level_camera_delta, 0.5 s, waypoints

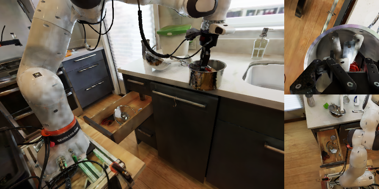R 261 276 665, -13 99 6, 30 -2 96, 47. Camera 366, -7 50 86, 99 13 0

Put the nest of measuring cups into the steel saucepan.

R505508500499500500460
